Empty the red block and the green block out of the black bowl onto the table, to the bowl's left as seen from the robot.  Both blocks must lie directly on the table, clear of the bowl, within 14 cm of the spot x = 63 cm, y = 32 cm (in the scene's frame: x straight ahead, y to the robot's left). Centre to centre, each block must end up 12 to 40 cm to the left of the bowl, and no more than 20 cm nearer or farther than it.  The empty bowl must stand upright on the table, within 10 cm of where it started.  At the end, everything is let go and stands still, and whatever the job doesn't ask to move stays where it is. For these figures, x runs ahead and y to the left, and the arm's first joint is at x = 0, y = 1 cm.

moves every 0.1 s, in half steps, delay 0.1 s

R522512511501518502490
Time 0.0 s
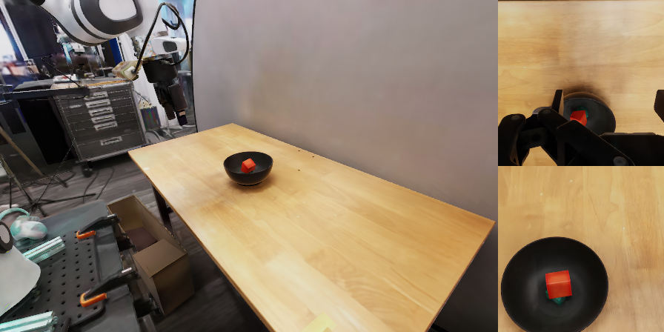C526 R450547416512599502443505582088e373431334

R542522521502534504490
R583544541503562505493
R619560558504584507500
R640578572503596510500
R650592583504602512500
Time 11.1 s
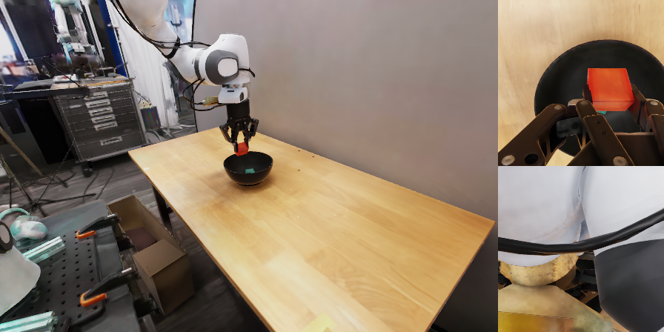C526 R490582449499600499587501549039e419460373

R488494560
R473498606
R461504639
R453524659
R452542666
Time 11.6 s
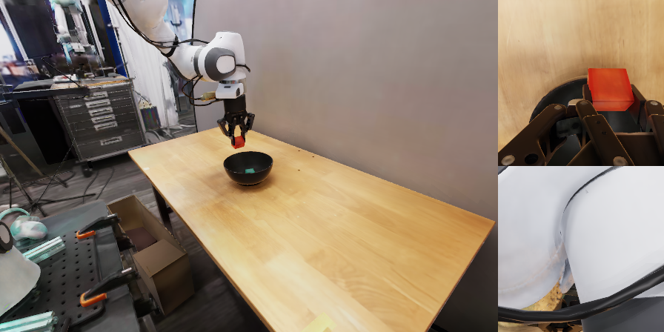C526 R486580463499600502587500550039e419464377

R464576646
R477602626495502498490
R496616585495502498490
R507616553494500496490
R515594526494500496490
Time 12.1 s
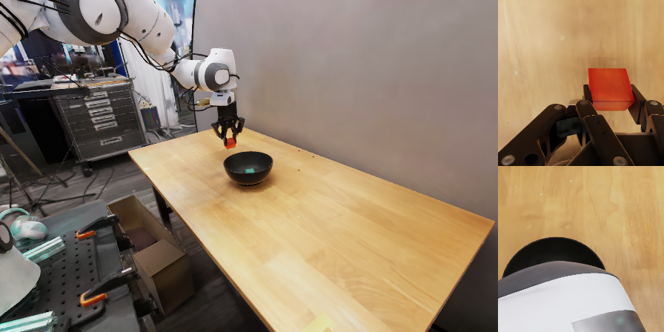C526 R477594487497600503587501550039e419483390

R516568514493500495490
R514534511495500494490
R511514508495500494490
R506512499493500495490
R503512496493500495490
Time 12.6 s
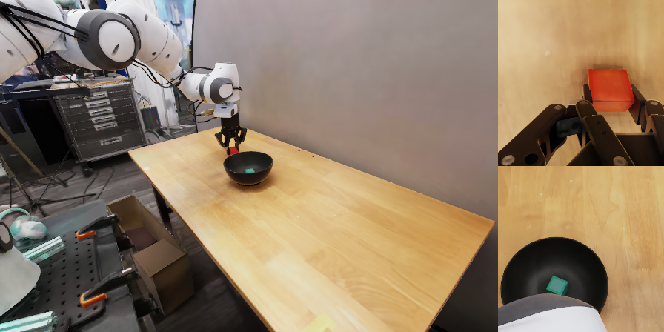C526 R478603490497600503587501549039e420493393

R503512496493498495490
R502512495493498495490
R502512495493498495490
R502512495493500495490
R502512495
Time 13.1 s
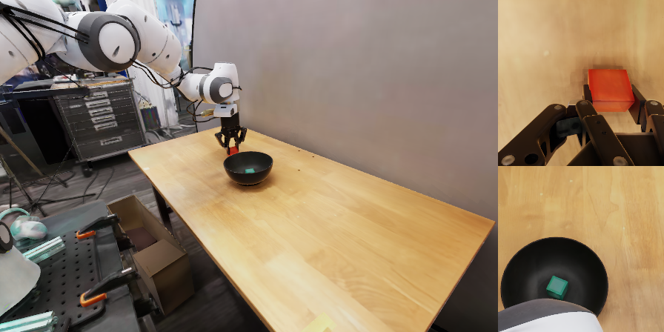C526 R478603490498600501587501550039e420494394

R502512495
R502512495
R502512495
R502512495
R502506495499500498538
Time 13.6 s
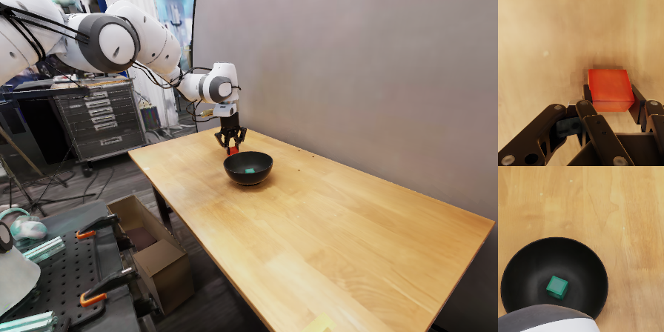C526 R478603490499600500587501549039e419495394

R502502495499500498538
R502500495499500498538
R503496496500500500530
R504462498500498500522
R504432498502498499514
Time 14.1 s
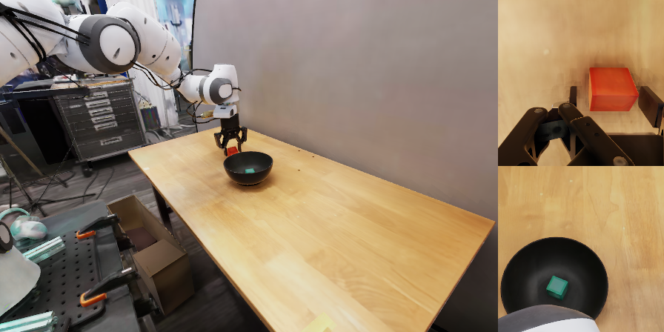C526 R478604489499600500587501549067e419494394

R512396467500498500505
R517368433
R529380380498504501500
R534402337497510504500
R534440307498520505491
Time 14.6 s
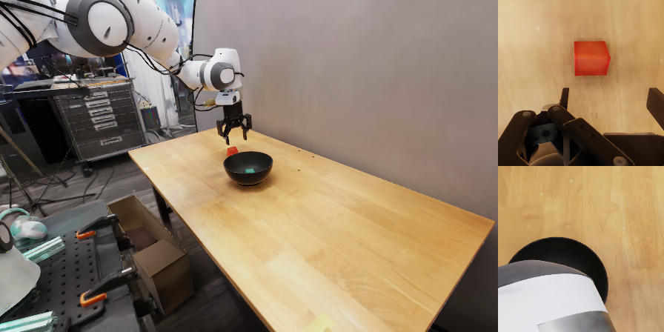C526 R486588482501600500589499546077e420483389

R530468299500526504491
R523490302505532504494
R516498310505534504500
R504498341506532504500
R495496370506528504500
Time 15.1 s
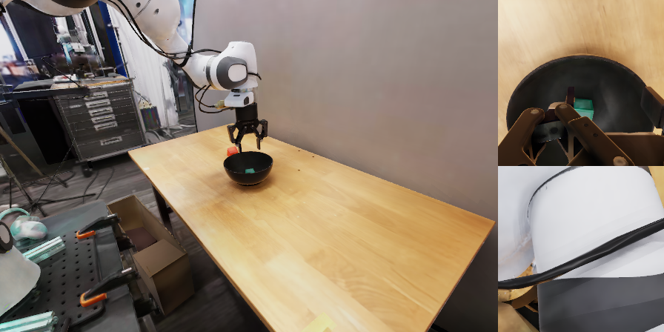C526 R498588452500600497595501531067e422469378

R482488420507520501500
R472482458507512501500
R469480482507506501500
R469478491507502501500
R472480494507502501500
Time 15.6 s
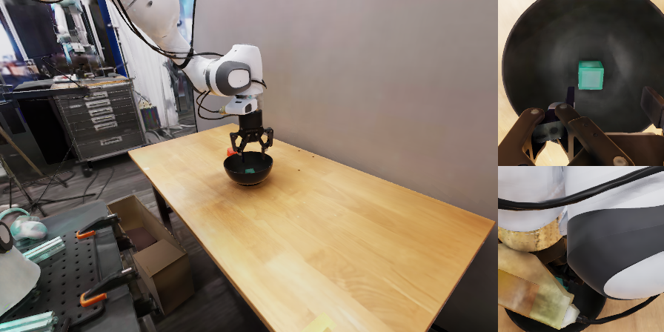C526 R500589439499600497598501521067e422463373

R474480493507502501500
R473484491
R476492488
R479502486
R486510489
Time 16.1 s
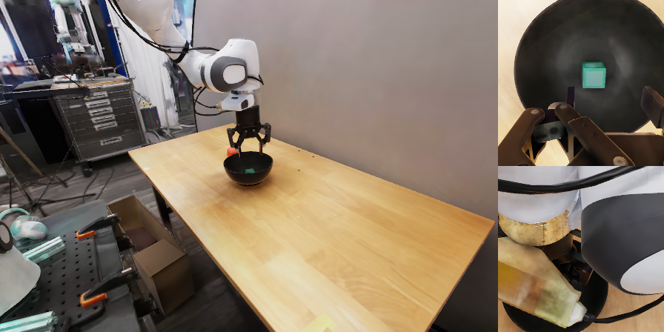C526 R498585440500600501598500520067e420460371

R495512494
R502510499
R505504502
R506502504
R507502505
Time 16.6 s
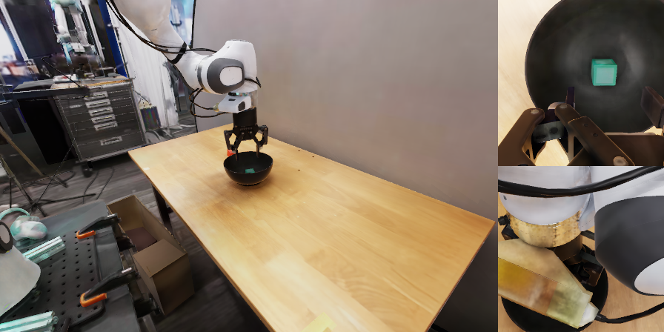C526 R496586438499600500598501520067e420459371

R506502504
R506502504
R506502504
R506502504
R506502504
R505504504
R502504504
R501504502
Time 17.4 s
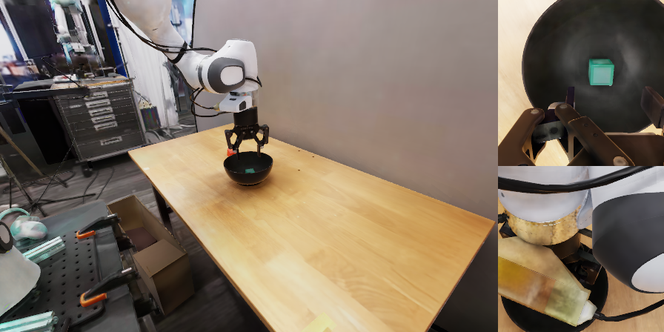C526 R496586439499600501598500520067e420459371

hold
hold
hold
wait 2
R498530501
R496560502
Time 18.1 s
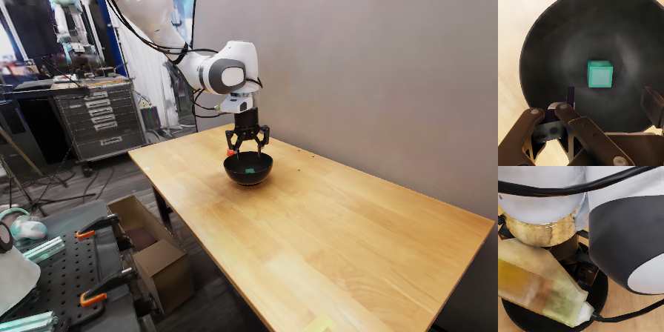C526 R497587439499600501598501520067e421461372

R499560503
R502576504
R505584506
R506562508
R508540507
